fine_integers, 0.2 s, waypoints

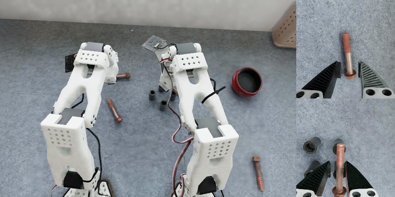R 267 -68 59, 13 1 -99, 74 -67 9, 9. L 300 92 45, 27 -2 -96, 96 13 27, 19. Camera 42 -2 451, 41 -1 -91, 3 -100 2
26678,-6796,5876,28247,12684,1908,870,30044,9193,4550,19273,21788,2413,1928

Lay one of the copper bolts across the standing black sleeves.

26710,-6810,6062,28249,12678,1906,0,29965,9621,4170,19124,22076,2278,1766
